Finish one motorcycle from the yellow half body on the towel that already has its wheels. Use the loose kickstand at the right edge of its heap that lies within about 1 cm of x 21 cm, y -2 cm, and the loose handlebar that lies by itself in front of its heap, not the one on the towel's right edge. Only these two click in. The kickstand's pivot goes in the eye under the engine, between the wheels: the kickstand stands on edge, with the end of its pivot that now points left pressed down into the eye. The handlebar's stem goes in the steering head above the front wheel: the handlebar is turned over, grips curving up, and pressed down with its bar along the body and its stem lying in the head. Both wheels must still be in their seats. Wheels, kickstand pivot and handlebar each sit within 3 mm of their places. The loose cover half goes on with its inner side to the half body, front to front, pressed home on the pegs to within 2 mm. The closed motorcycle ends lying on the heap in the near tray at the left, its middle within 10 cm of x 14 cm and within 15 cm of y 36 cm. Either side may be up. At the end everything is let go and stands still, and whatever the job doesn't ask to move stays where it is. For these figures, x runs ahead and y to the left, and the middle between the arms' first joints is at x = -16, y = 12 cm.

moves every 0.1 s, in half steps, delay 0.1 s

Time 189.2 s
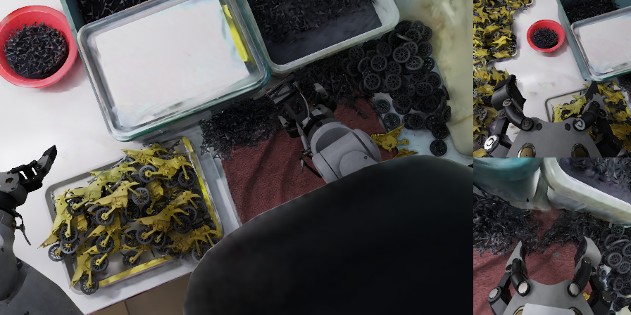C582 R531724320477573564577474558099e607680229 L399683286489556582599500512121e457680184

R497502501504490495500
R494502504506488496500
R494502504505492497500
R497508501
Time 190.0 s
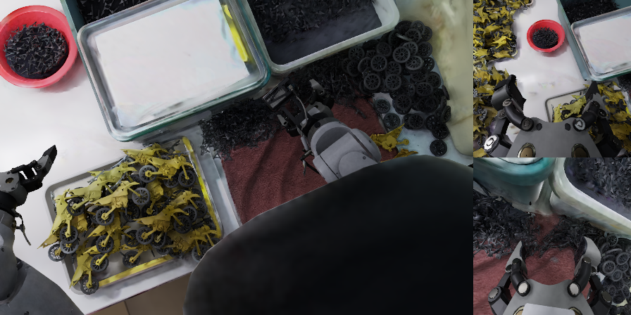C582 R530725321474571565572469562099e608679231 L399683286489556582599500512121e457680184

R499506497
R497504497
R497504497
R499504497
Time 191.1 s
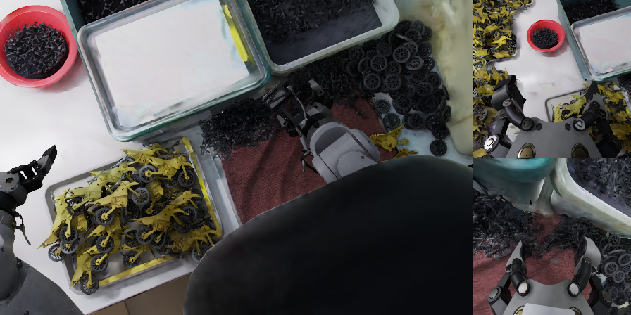C582 R530726321474572565572470562099e608680231 L399683286489556582599500512121e457680184

R503506499
R503506499
R503508499
R503510499
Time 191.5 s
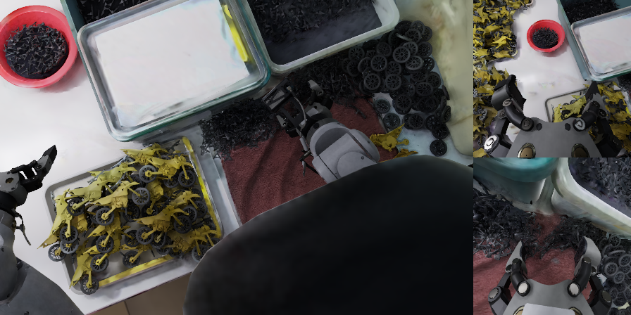C582 R530726321474571565572469562099e608680231 L399683286489556582599500512121e457680184

R503510499
R503512499
R503512499
R503512499
R503512499
R503512499
R503512499
R503512499
R503512499
R503512499
R503512499
R503512499
R503512499
R503512499
R503512499
R503508499
R503502499
R500500500
R500496500
R503496497499504504500
R504496493499506508500
R506498494499504510500
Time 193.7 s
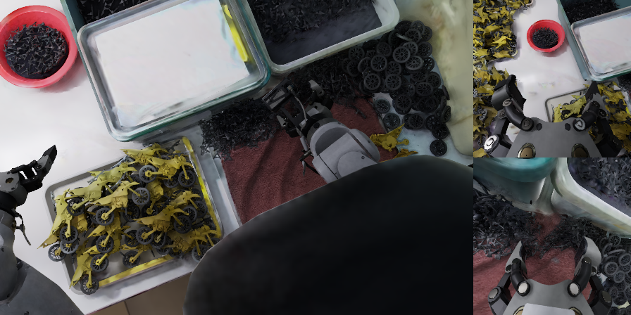C582 R530726320474571565574471561099e609679230 L399683286489556582599500512121e457680184

R506500494499504508500
R508502494500504506500
R504504493500502506500
R503504497
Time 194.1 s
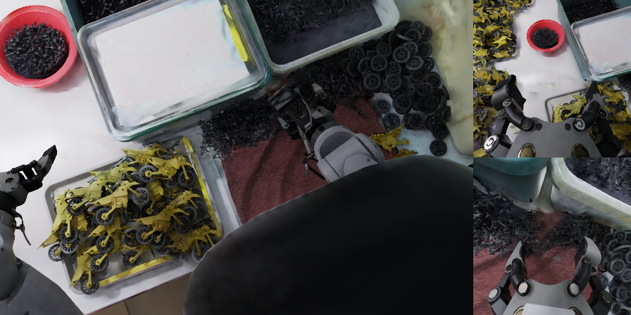C582 R531726319471570565576475560099e610679228 L399683286489556582599500512121e457680184

R504506499
R504506501
R504508501
R502504501
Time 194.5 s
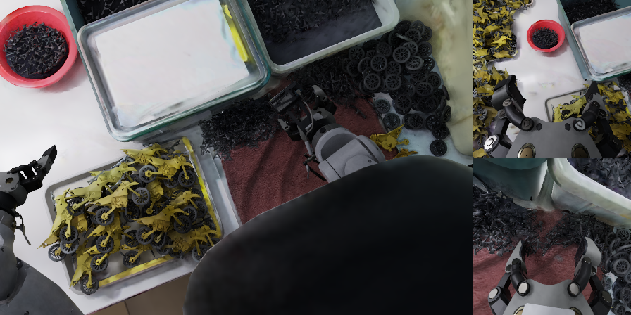C582 R531728319470570565576476560099e610678227 L399683286489556582599500512121e457680184

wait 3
R499500502
R499502502
hold
R499502502
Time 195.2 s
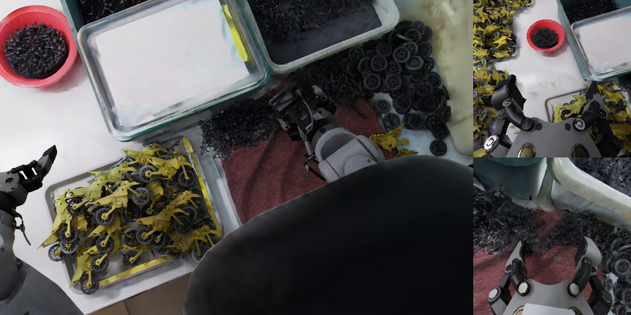C582 R531728319471570565576476560099e610679227 L399683286489556582599500512121e457680184

hold
R497502501
R495502503
R495502503
R496502501
R496502499
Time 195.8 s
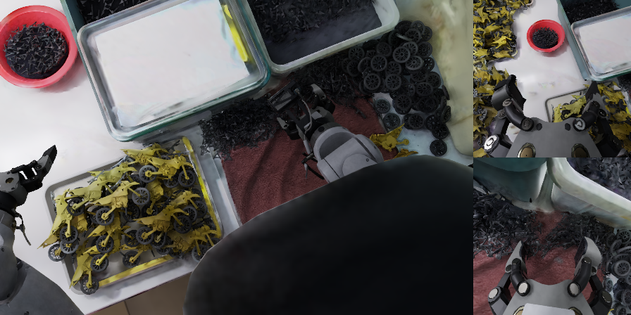C582 R530728320471570566576476560099e609679227 L399683286489556582599500512121e457680184

R498504499
hold
hold
R501504498
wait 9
R499502497500498500500
R498502499500496500500
R496502499500494500500
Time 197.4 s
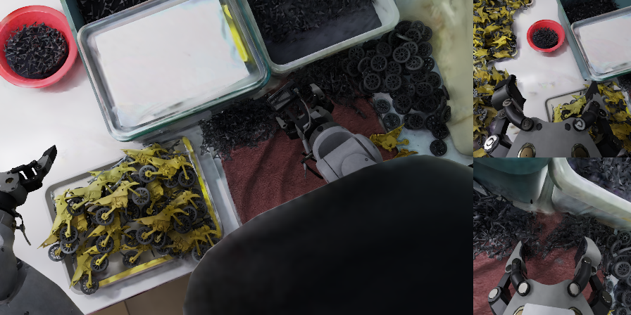C582 R530728320470569565576476561099e609679228 L399683286489556582599500512121e457680184

R498502499500494500500
R499502497500494500500
R499502497498494499500
R498502499498494499500
